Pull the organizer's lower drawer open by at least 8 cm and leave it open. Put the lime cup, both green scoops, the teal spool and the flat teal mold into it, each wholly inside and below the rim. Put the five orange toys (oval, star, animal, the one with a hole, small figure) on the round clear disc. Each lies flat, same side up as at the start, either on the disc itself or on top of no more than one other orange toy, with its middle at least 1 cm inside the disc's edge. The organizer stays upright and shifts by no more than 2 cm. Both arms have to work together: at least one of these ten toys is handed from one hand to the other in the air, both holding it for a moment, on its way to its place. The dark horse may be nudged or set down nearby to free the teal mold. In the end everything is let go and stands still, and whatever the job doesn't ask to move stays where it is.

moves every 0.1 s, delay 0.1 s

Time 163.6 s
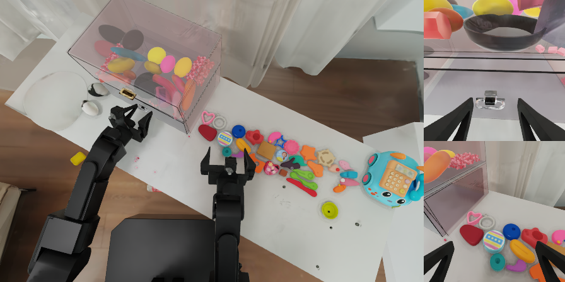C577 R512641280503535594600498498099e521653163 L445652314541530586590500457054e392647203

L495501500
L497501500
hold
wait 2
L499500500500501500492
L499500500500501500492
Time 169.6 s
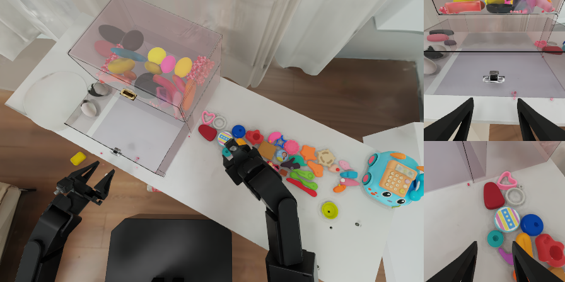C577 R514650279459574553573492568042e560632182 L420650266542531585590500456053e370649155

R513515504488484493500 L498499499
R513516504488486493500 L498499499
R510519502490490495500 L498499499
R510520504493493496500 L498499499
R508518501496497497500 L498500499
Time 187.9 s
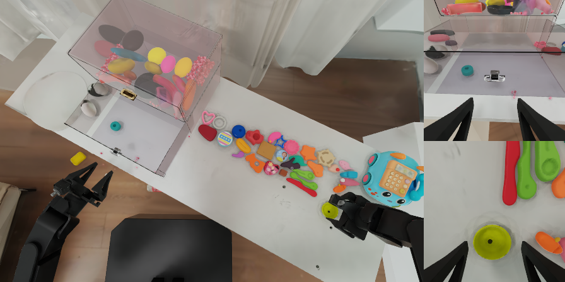C577 R596663236479597513550500587065e593569176 L420650265542531585590500456054e370649154

R493509501
R493509502
R494509501
R495509500
R497510499
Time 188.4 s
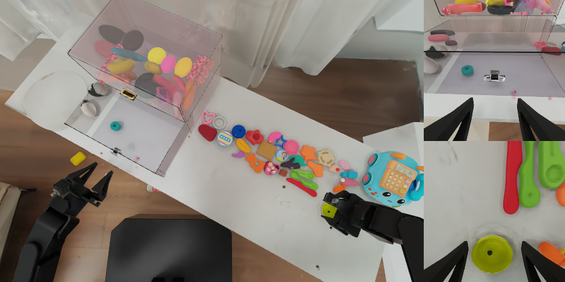C577 R594666238478597513550500587065e592571177 L420650265542531585590500456054e370649154

R498511499
R499510499
R500509499
R502508498
R501507498
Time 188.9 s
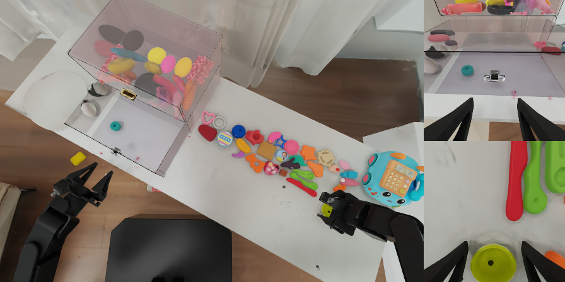C577 R593668238477597513549500587065e592573177 L420650265542531585590500456054e370649154

R501506498
R501504498
R500500500
hold
hold
hold
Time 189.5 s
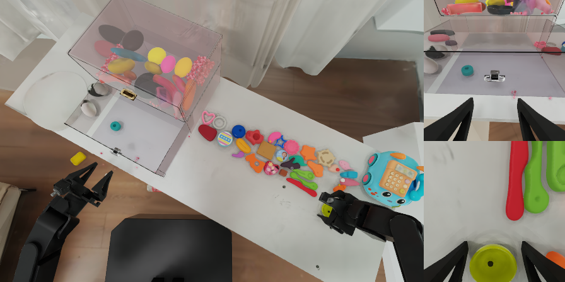C577 R593669238478597513549500587065e592574178 L420650265542531585590500456054e370649154

hold
R500501500501500500495
R500501500501500500495
R500500500500500500490
R501500500500500500490
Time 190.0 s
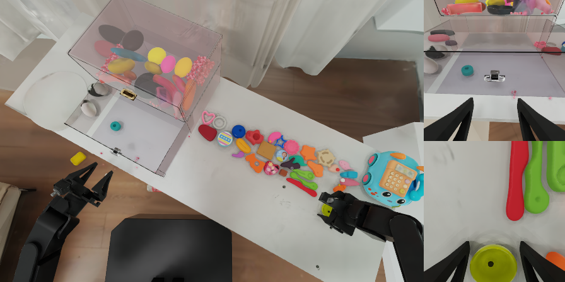C577 R593669237477597513549500587059e592574178 L420650265542531585590500456054e370649154

R500500501501500500490
R500500501501500500490
R500500501500500500490
R501500500500500500495
R500500501500500500495
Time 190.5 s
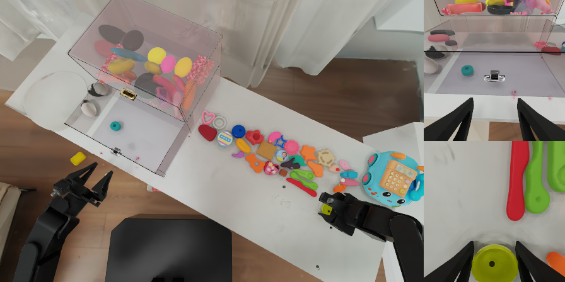C577 R593669237477597513549500587050e592573178 L420650265542531585590500456054e370649154

R500500500500500500495
R500500500500500500505
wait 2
R500489504502499500500
R500477508503499500500
R496465507
R492455506
R477458505
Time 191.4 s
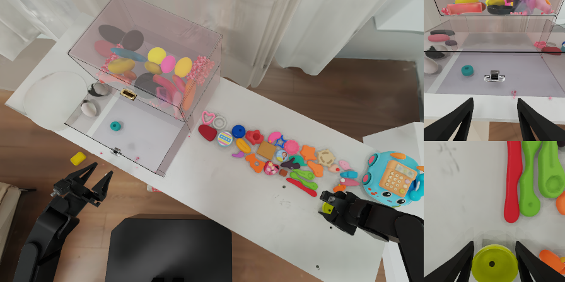C577 R591663239477596513550500587050e592571177 L420650265542531585590500456054e370649154

R460466506
R440476504500496501500
R433481502499495501500
R429483501499495501500
R428482502500495502500
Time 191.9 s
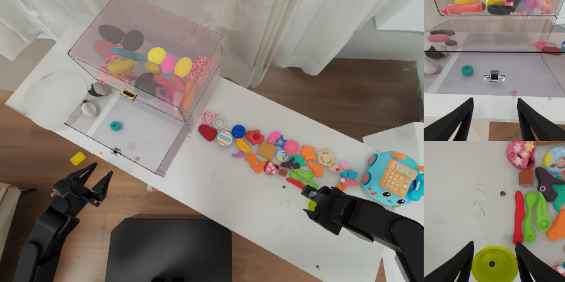C577 R571651242480597513551499586050e593565174 L420650265542531585590500456054e370649154

R426479505501495503500
R422480507501495504500
R422479507502494503500
R423478507502494503500
R424476506502495504500e489542527
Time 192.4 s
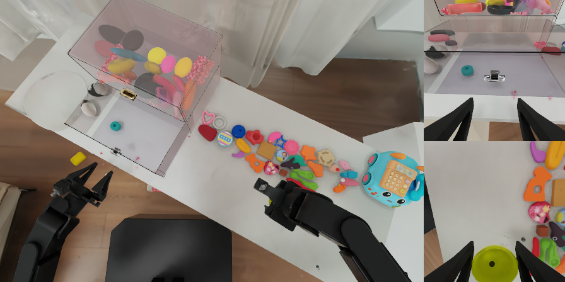C577 R540644245481598511550500586050e591574180 L420650265542531585590500456054e370649154

R425477507502495504500e484543534
R425476507503495504500
R427476507502495502500
R427478504502495502500
R428479505502495502500e464515560
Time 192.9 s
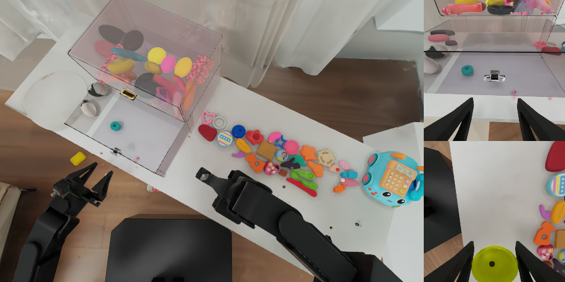C577 R507635250479597512549500587050e581592199 L420650265542531585590500456054e370649154

R431480507502495502500e463494564
R437481510502495500500
R443491520501496500500
R449499531501496500500e456490548
R460508548e459486541
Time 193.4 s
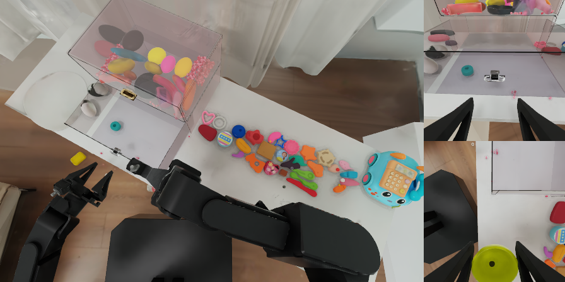C577 R474627256475596512543500590050e561594227 L420650265542531585590500456054e370649154

R467511556
R468515557
R467517556499501499500
R474523549e462483525
R481529542499503498500e467484520
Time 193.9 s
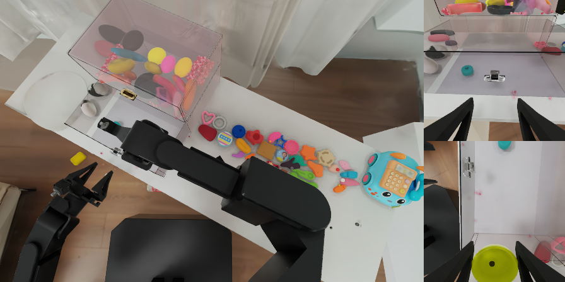C577 R453634282473595513542499591050e540591243 L420650265542531585590500456054e370649154

R495542525498502496500
R497551514
R501557503
R503556499498501498500
R501542500
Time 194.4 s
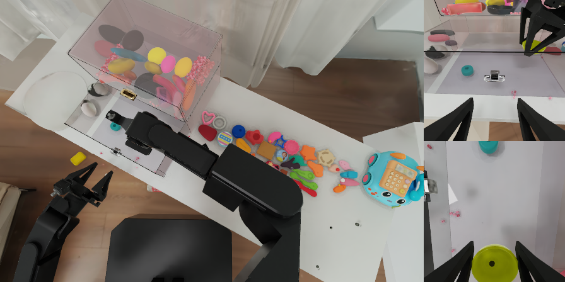C577 R450653290476596513543498590050e530593247 L420650265542531585590500456054e370649154

R501532500
R502521501
R502514500
R502507499
R501504499
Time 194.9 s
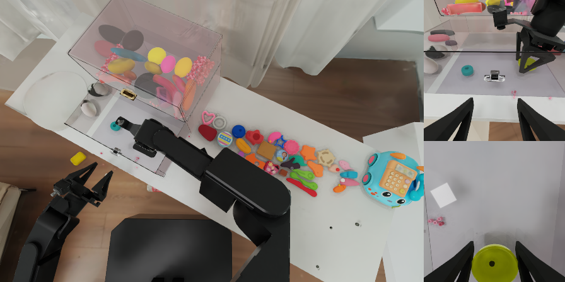C577 R450664290477596513543498590050e528597246 L420650265542531585590500456054e370649154

R500503498
R500503498
R500503498499500500515
R500503498499500500516
R500502499500500500512
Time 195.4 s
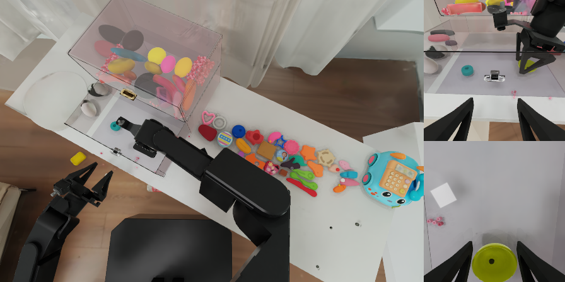C577 R450665290477596513543499590058e527598246 L420650265542531585590500456054e370649154

hold
hold
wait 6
R501486503501500501500
R502472506502501502500
R503454504
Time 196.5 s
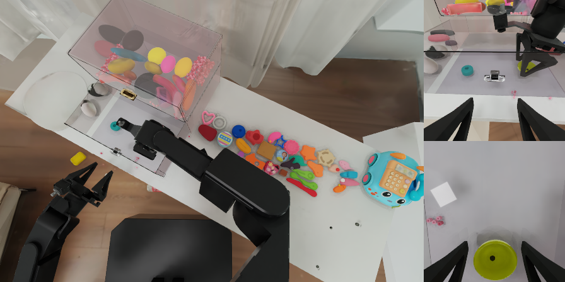C577 R450665289477597512543499590065e528597246 L420650265542531585590500456054e370649154

R504439505
R508436503
R508439498501500501500
R519453488500501501500
R529464482501504501500
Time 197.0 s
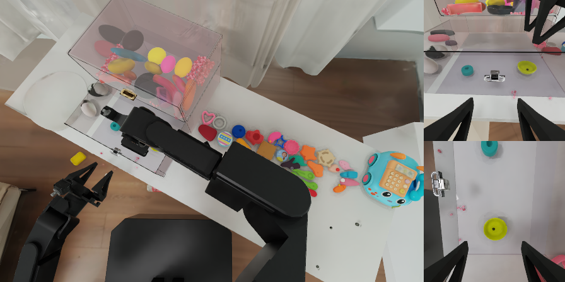C577 R452641288477597513544499590065e535588247 L420650265542531585590500456054e370649154

R545484472500506500500
R550496464499506500500e552486474
R555505465498507500495e553486470
R559507472499506498495
R557509491500508500490
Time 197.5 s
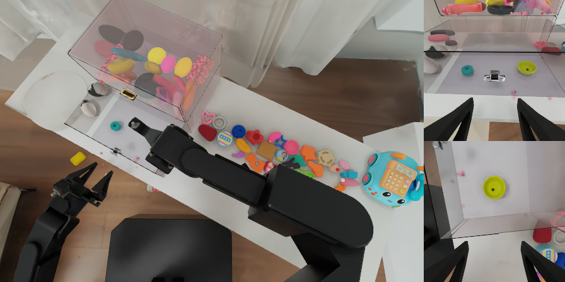C577 R474636276479597515554499584062e555583237 L420650265542531585590500456054e370649154

R557516501499509501490
R560521512499510500490
R564522520499511499490
R567523525499513499492
R568524525499513499500
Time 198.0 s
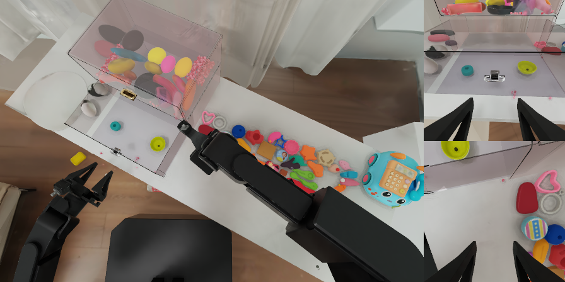C577 R499645279480596518563499577042e569582224 L420650265542531585590500456054e370649154

R566525522498513499500
R564525521498513499500
R551524516499510500500
R541524512499508499500
R526519506499505499500
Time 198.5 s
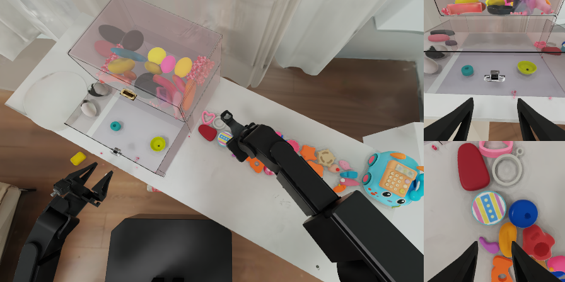C577 R522657288482596520573500568040e574583219 L420650265542531585590500456054e370649154

R516514503499504499500e500508497
R508507501e500507497
R504502501
R502497504
R502497504
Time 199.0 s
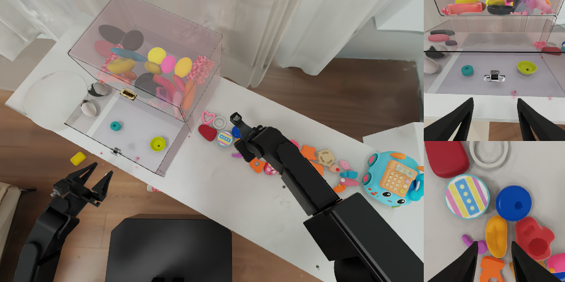C577 R528662288483597519576500565040e574585218 L420650265542531585590500456054e370649154

R502497503
R502497503
R501497503
R501498502
hold
hold
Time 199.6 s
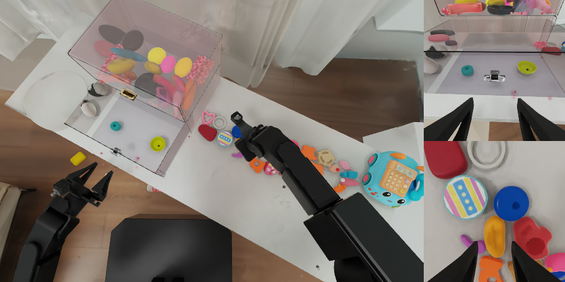C577 R528662288484597519576500565040e574585218 L420650265542531585590500456054e370649154

hold
R499502502
R497504503
R496506503
R496508501
R498509500
R499510500
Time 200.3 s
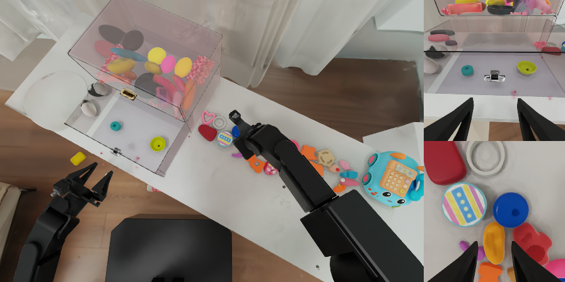C577 R527663290483597520576500565040e572586219 L420650265542531585590500456054e370649154

R498512499
R498512498
R499512497
R500512497
R500514496
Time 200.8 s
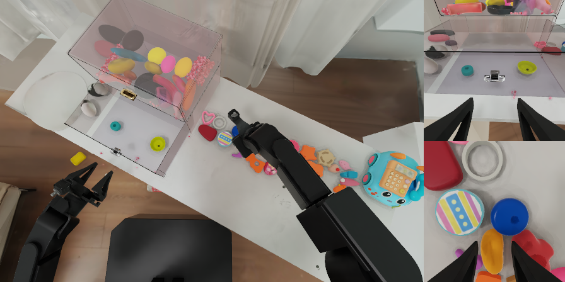C577 R526665292483596521577499564040e571587220 L420650265542531585590500456054e370649154

R500513494
R500513494
R500512495
R500510495
R500508495
